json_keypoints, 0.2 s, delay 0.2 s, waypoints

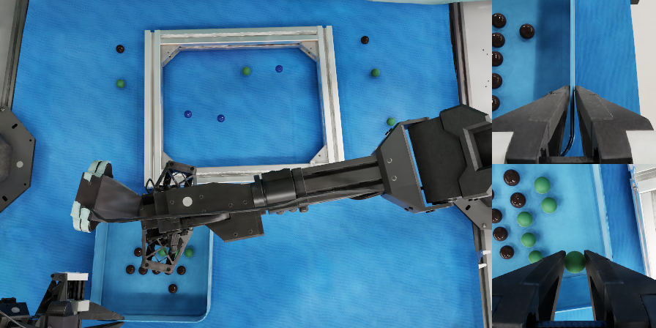R -99 113 96, 3 17 -99, 98 -18 0, 14. L -258 193 62, 0 -73 -68, -100 0 0, 3. Camera -159 11 791, 21 -3 -98, 2 -100 3
{"right": {"points": [-102.8, 92.4, 214.4, -115.6, 115.6, 96.2, -82.4, 109.5, 96.2]}, "left": {"points": [-258.5, 281.3, 143.3, -269.4, 193.4, 61.5, -246.8, 193.5, 61.6]}}

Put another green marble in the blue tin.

{"right": {"points": [-123.6, 103.7, 169.7, -129.0, 124.1, 51.1, -109.4, 120.3, 51.3]}, "left": {"points": [-258.8, 280.6, 142.7, -268.4, 192.7, 61.0, -248.4, 192.7, 61.1]}}
